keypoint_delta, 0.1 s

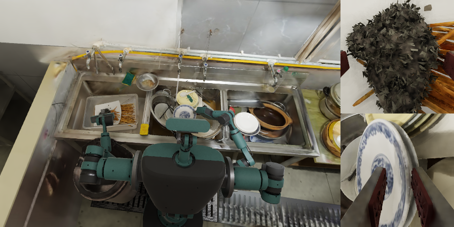R 202 1256 661, -62 68 40, 74 68 -1, 20. L -470 1378 697, -14 82 56, 98 2 22, 82. Camera 1464, 1 89 46, 100 -2 0

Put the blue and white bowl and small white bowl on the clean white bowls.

R493494499507511501521513501 L500457497501500501501500502
